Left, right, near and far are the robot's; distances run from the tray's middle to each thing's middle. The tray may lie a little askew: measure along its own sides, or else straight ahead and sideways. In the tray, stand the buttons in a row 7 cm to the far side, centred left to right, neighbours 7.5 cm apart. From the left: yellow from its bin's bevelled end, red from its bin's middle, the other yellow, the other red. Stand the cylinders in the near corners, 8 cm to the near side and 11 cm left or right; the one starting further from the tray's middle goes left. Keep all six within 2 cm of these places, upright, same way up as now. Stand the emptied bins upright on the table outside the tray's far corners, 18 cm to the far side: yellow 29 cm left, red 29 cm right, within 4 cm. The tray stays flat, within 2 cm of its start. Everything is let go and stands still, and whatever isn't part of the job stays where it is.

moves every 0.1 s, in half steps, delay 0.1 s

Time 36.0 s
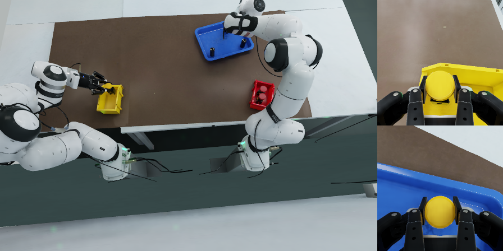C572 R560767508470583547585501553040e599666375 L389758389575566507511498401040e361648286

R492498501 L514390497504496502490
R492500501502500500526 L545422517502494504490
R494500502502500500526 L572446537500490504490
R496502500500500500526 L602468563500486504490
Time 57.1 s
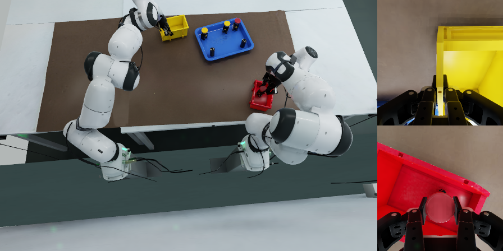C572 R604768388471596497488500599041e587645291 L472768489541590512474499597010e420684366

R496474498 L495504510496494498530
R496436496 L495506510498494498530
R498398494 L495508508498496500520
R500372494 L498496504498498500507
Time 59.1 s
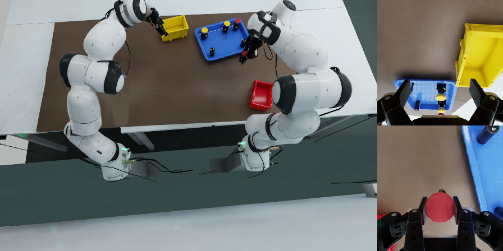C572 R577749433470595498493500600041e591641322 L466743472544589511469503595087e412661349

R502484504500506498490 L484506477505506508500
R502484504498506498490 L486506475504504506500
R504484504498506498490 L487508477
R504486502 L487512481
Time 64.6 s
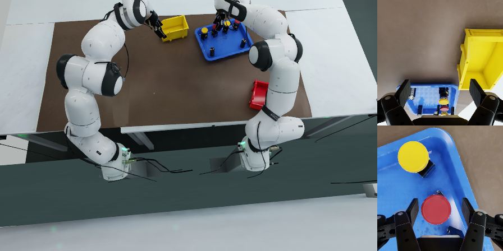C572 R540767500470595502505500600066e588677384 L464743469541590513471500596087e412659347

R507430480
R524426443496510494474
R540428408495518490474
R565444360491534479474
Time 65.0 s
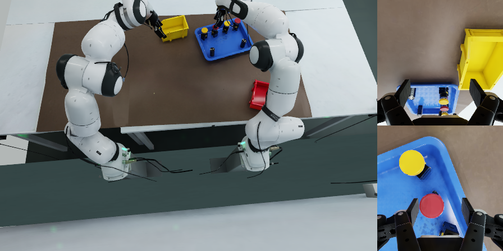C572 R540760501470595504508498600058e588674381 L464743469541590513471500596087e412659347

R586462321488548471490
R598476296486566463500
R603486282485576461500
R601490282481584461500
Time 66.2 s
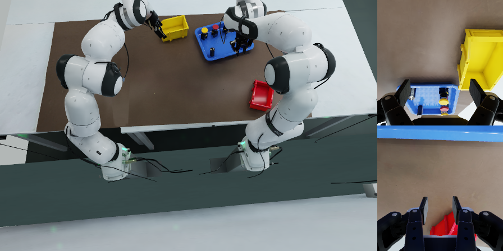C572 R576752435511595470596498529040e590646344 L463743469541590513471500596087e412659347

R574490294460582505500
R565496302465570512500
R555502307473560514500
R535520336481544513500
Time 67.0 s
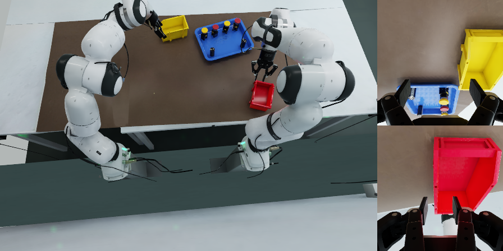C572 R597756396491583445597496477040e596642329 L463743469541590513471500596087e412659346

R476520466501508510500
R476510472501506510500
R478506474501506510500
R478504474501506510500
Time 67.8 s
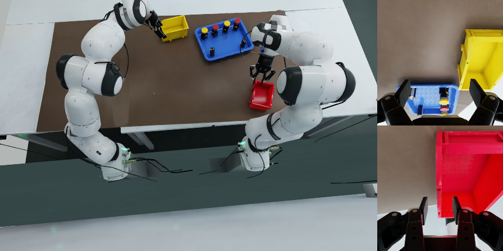C572 R595760392486582445596498473040e596642328 L463743469541590513471500596087e412659346

R498496494
hold
hold
R500502504
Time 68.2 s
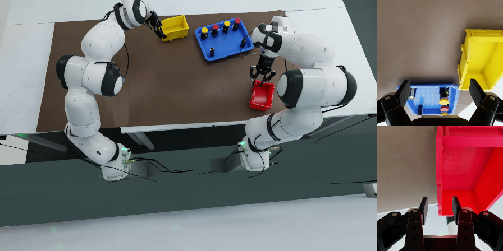C572 R594759390485583446596500473040e596641325 L463743469541590513471500596087e412659346

R500502504
R500502504
R502502504
R502502504
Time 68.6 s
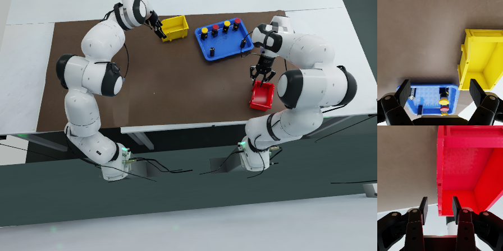C572 R594759390485583446596500474040e596641325 L463743469541590513471500596087e412659346

R502502504
R502502504
R502502504
R500518504
R500534504
R500550504
R500560502
R498554498
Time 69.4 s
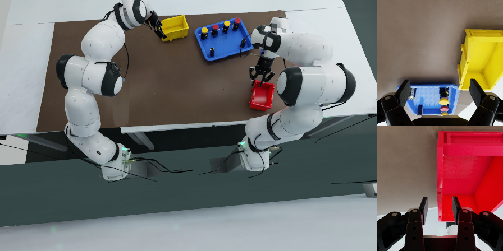C572 R595763391485583446596500474040e596642328 L463743469541590513471500596087e412659346

R498544496
R498524496
R498510496
R498502498
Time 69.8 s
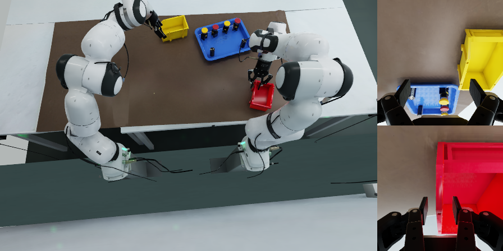C572 R595770392485582445596500474040e596643333 L463743469541590513471500596087e412659346

hold
R498500498502500500460
R498500496502500500460
R498500496502500500461
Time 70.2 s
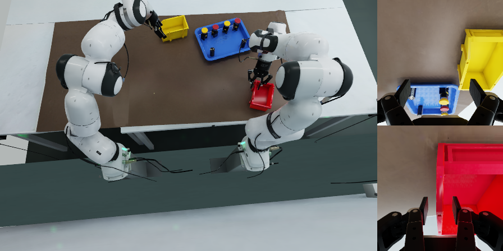C572 R595770392485582445596500474031e596643333 L463743469541590513471500596087e412659346

R498498496502500500476
R498498496502500500490
R498498496502500500490
R498480496502500500490
R498464496
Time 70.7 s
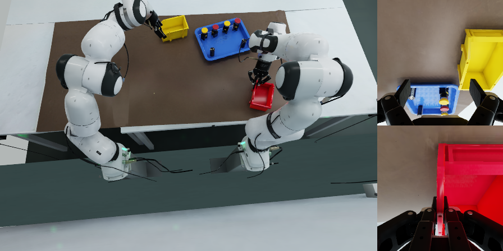C572 R594770392485582445597500474010e596643333 L463743469541590513471500596087e412659346

R500428500
R502396502
R505382520498498500490
R509382543498496500490
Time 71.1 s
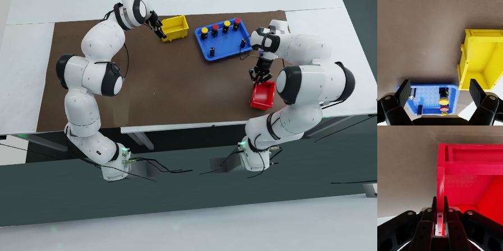C572 R594763392485583447597501474010e596642328 L463743469541590513471500596087e412659346

R511410553496494498490
R515438553494494498490
R514466537492496497490
R515486523490496497490
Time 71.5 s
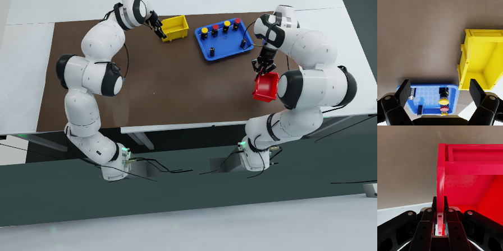C572 R594750398485585449597503475010e596641325 L463743469541590513471500596087e412659346

R513494515488498497490
R513496509488498497490
R511494509490498495490
R511492509490498495490
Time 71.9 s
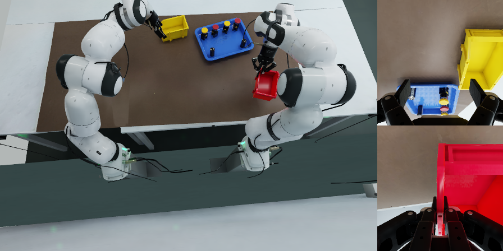C572 R594750399485584448597503476010e596642327 L463743469541590513471500596087e412659346

R511492509492498495490
R511496509494498496490
R512498505
R508500501
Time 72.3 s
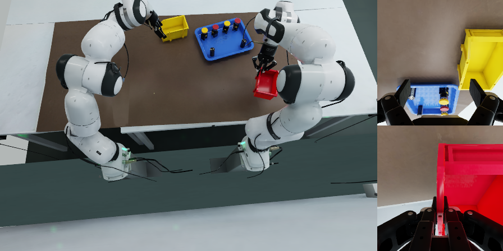C572 R595749400485582445597502476010e596642330 L463743469541590513471500596087e412659346

R506500498
R502498496
R500498496
R498498496
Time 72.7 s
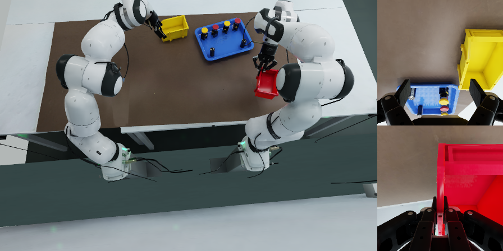C572 R596749401487582445597500477010e596642331 L463743469541590513471500596087e412659346

R498498496
R498498496
R498498496
R498498496
R498498496
R498498496
R498500496
R498500496
R498502496
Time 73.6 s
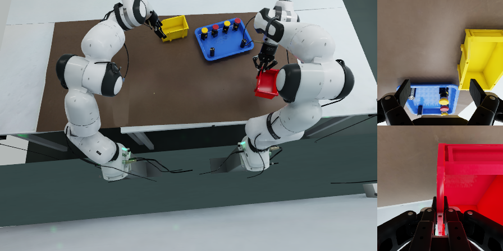C572 R596748401487582445597500477010e596642331 L463743469541590513471500596087e412659346

R500502496
hold
hold
hold
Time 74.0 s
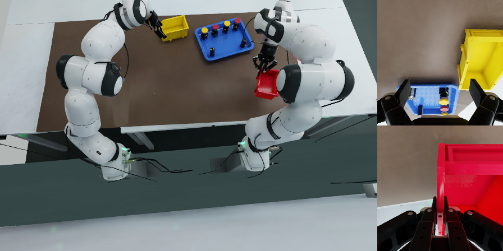C572 R596748400487582445597500477010e596642330 L463743469541590513471500596087e412659346

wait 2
R500486502
R500468502
R503452520500494500490
R506438536500490500490
R513444583500474500490
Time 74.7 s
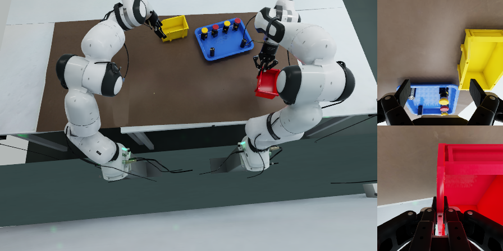C572 R596745400487583445597500477010e596642330 L463743469541590513471500596087e412659346

R518458621498458502490
R523482662496434504490
R525508690492416503490
R525526700488404501490
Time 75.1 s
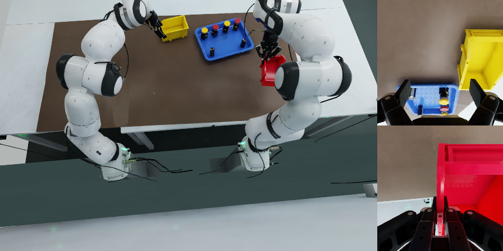C572 R599737411497585448600499492010e596643334 L463743469541590513471500596087e412659346

R521532700486398501490
R520530688486394501490
R518524678486394501490
R519518668490394503490
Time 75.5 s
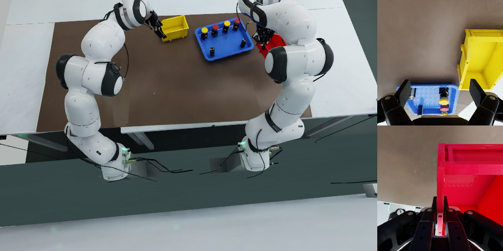C572 R604740440529584453588497548010e592652357 L463743469541590513471500596087e412659346

R517518665492394503490
R517518662494392504490
R518520658494392502490
R518524658492392501490
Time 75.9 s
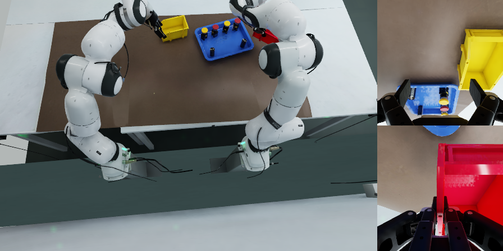C572 R608740463549583474551497586010e590657365 L463743469541590513471500596087e412659346

R518526658492392499490
R521530662492392499490
R523534664492392499490
R529538670492392499490
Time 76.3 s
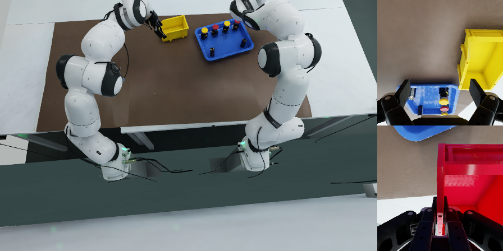C572 R610740487557582504498497600010e591659367 L463743469541590513471500596087e412659346

R530538678494394498490
R530544680494406498490
R528548682496418498490
R521562664496440498490
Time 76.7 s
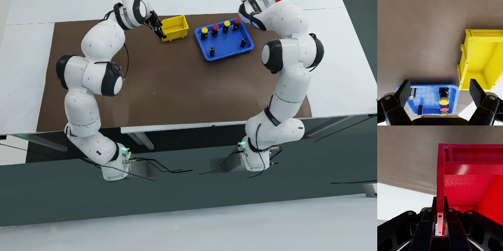C572 R614742509548582530449499586010e596664373 L463743469541590513471500596087e412659346

R517576643498456500490
R507598603498474502490
R501614572498484502490
R499620546498490502490
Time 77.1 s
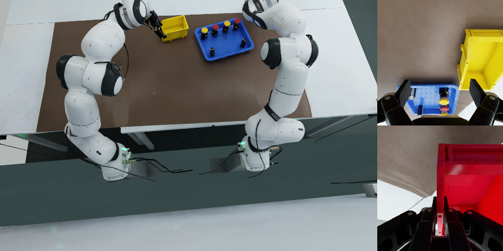C572 R617750526542582539432500574010e600675382 L463743469541590513471500596087e412659346

R500616532498494502490
R504594524
R509574523
R509548521
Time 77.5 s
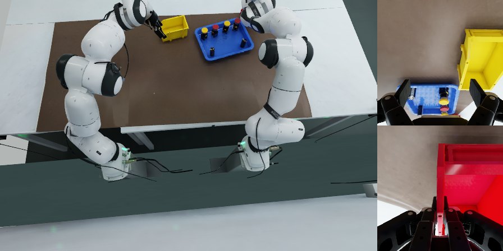C572 R616765528539584538430500572010e600682387 L463743469541590513471500596087e412659346

R507530520
R505522518
R505518518
R505520518
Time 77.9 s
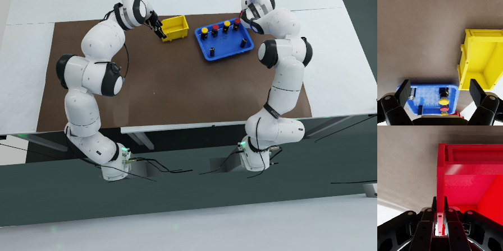C572 R616767528539584538430500571010e600684388 L463743469541590513471500596087e412659346

R505522516
R505522516502498496530
R503518514502500498530
R501512508502500498530
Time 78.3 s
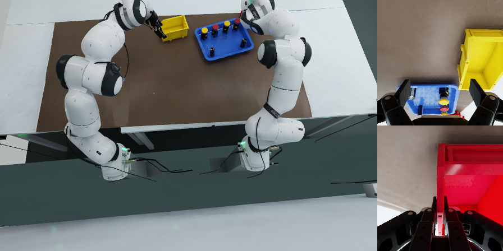C572 R617769530540583539430501571015e600685389 L463743469541590513471500596087e412659346

R500504504502500500519
R500486498500500500507
R500468496
R500434494
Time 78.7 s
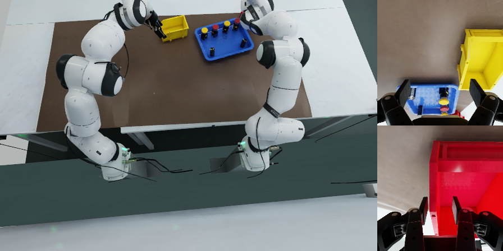C572 R617770531540582540430500571040e600687390 L463743469541590513471500596087e412659346

R501408490
R504390468494500500540
R507382450492498501540
R516400415490498503540
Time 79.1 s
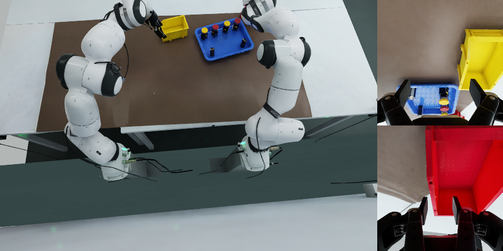C572 R618757534542580543430498572046e600684388 L463743469541590513471500596087e412659346

R524422381488498505535
R531456360485498507523
R532478350485496507510
R523494365487494509500
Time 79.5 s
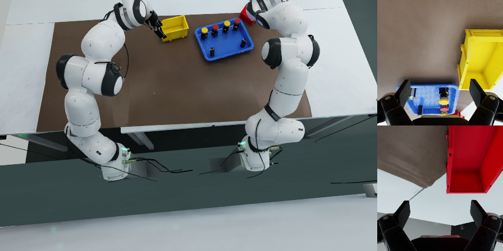C572 R622744528544579543431499573087e601674382 L463743469541590513471500596087e412659346

R512502381489494509500
R500508410489494507500
R491508431491496507500
R487508449491496507500
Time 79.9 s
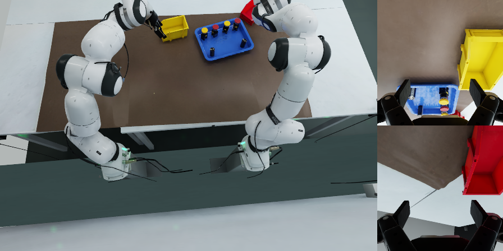C572 R627742515544580541431500572087e602663372 L463743469541590513471500596087e412659346

R487508461493496508500
R488508465493496508500
R488506465493496508500
R492506467494496506500
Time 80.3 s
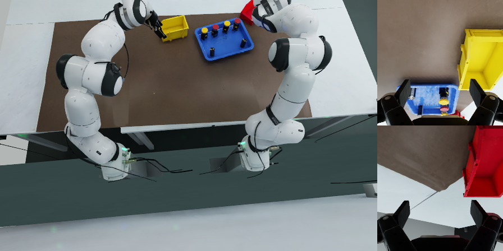C572 R627743513542581541431500572087e602662370 L463743469541590513471500596087e412659346

R494506472494496504500
R495508480
R497508490
R498508498
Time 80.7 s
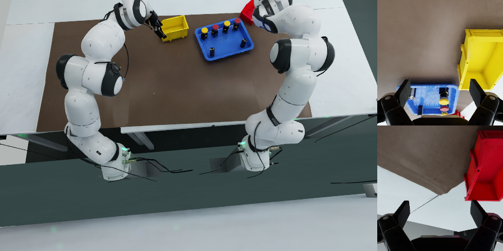C572 R626742509540582540430500571087e602660368 L463743469541590513471500596087e412659346

R500504504
R502502506
R501500508
R501500508
R501500508
R501500508
R501500508
R501500508
R501500508
R502502506
